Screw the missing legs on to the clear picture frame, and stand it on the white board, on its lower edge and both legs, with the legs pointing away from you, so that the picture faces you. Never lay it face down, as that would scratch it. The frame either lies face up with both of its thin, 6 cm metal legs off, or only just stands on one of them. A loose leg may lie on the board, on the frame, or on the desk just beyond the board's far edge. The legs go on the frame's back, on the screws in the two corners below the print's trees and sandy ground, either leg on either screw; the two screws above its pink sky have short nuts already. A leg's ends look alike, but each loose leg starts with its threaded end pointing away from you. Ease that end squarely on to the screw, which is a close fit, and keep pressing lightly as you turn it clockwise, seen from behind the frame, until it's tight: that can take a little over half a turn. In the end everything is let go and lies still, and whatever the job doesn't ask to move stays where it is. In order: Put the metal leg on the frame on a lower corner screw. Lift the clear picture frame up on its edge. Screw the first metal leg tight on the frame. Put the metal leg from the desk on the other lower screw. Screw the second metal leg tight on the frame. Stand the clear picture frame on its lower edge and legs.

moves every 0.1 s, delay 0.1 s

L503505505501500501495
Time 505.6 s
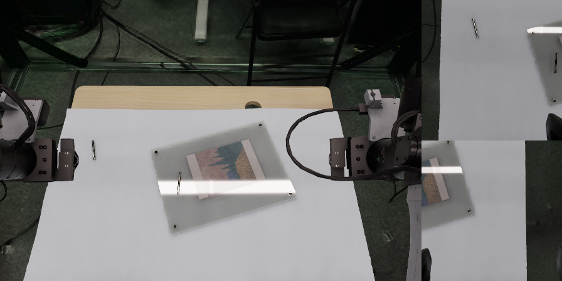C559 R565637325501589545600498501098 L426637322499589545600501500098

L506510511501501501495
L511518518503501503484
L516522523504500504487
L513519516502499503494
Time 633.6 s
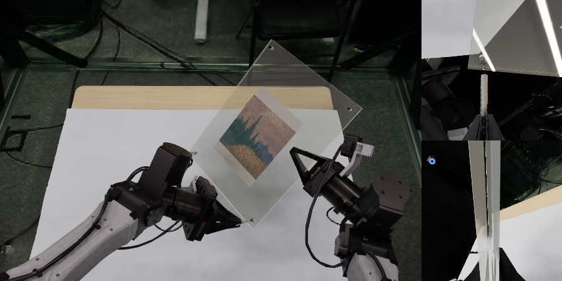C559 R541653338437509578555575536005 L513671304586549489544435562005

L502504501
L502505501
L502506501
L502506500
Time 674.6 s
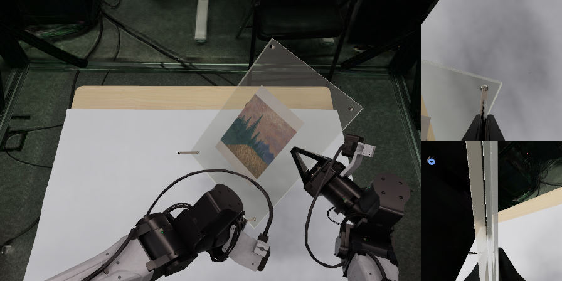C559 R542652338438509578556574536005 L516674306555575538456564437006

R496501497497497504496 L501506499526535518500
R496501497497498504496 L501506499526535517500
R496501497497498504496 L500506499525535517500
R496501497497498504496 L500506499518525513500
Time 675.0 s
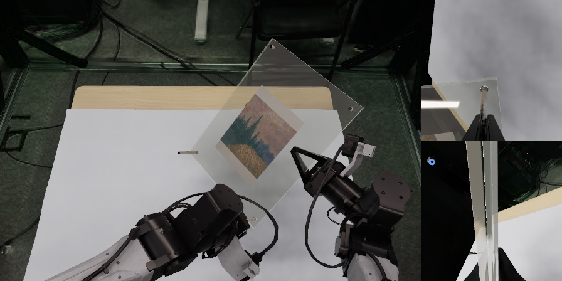C559 R542652338438508578556574536005 L517674306555574538430566473006

R496501497497497503496 L500506498510516508500
R496501497497497503496 L501506498504508505500
R496501497497497503496 L500506498502505503500
R496501497497497503496 L500506498500503502500
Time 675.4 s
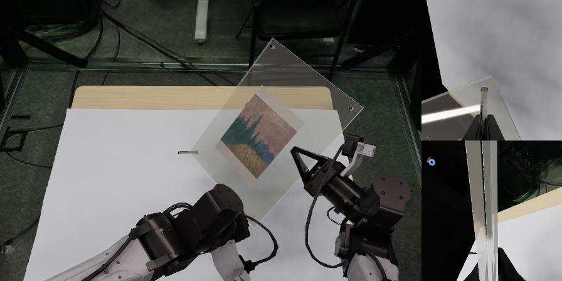C559 R542652338438508578556574536005 L517674306555574538423563488006

R496501497497497503496 L500506499
R496501497497497503496 L500506498
R496501497497497503496 L500506498
R496501497497498503496 L500506498
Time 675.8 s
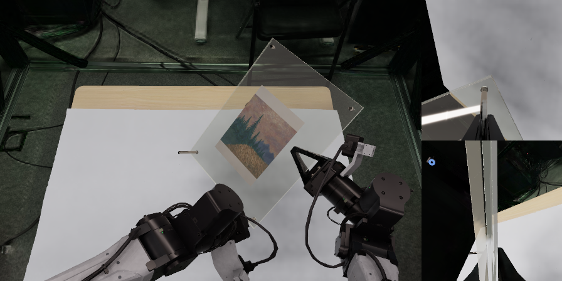C559 R542652338438508578556575536005 L517674306555574538423563489006

R496500498497498503496 L500506499
R496500498498497503496 L500506499
R495499498498497503496 L500506499
R495499498498497503496 L500506499
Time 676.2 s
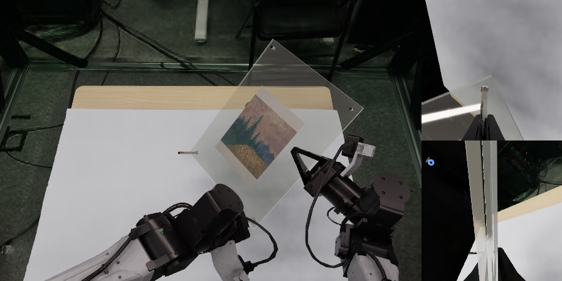C559 R542653338438509578556575535005 L517674306555574538423563489006

R496499498498498502496 L499504497499501501515
R497500498 L497502496499501501515
R500498501502500498496 L494499494499500501508
R509496507508506492496 L494498495
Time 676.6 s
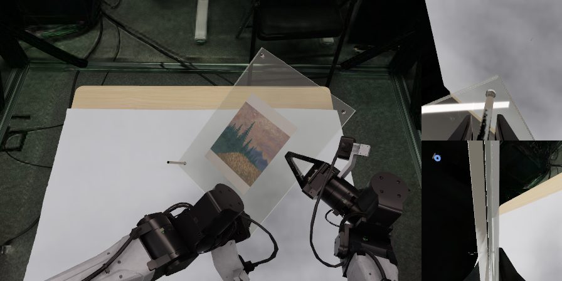C559 R538654335430509571545583533005 L517674306555574538423563490020

R514497510510510489496 L494498495499500500522
R515497511510510488496 L494498495499500500522
R515498511510510489496 L495499495499500501510
R515497511510510489496 L495500496
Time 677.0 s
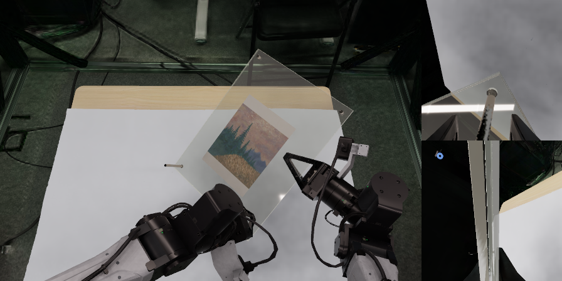C559 R538654335430509571545583533005 L517674306555574538423563490041

R515498511510510489496 L495500496487484493500
R515498511510510489496 L495499496475469485500
R515498511510510489496 L495499496464456479500
R515499511509510489496 L495499496459449475500
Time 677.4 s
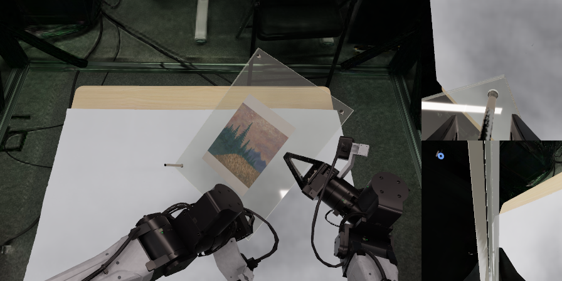C559 R538653335430509571545583534005 L517674306555575538434566465041

R515499511509510489496 L496499496456446473500
R515499511509510489496 L496498496455444472500
R515499511509511489496 L496498495455444472500
R515499511509511489496 L496498495454443472500
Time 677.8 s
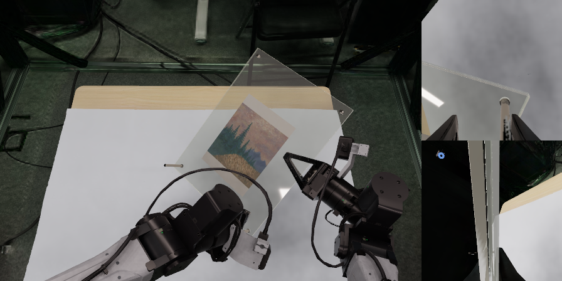C559 R538653335430509571544583534005 L516674306554575538482554418041

R515499511509511489496 L497498496454443471500
R515499511509511489496 L498496497455442470500
R515500511509510489496 L499496497467458478500
R515500511509510489496 L499496498480474486500
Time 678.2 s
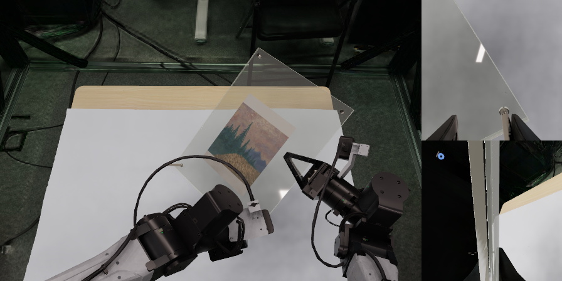C559 R538653335431509571545583533005 L516675305554576536539516409041

R514500511509510489496 L498496498489486492500
R514500511509510489496 L498496498494492495500
R514500510509510489496 L498496498497495496500
R514500511509510489496 L498496498498497497500
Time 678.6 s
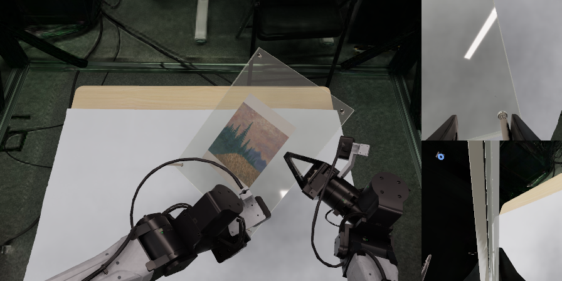C559 R538653335431508572545583533005 L516675305554576536549507413041

R514500511509510489496 L498496498498498498500
R514500510509510489496 L497497498
R514500510509510489496 L497497498
R514500510509510489496 L498497497
R514500510509510489496 L498497497
R514500510509510489496 L498497497
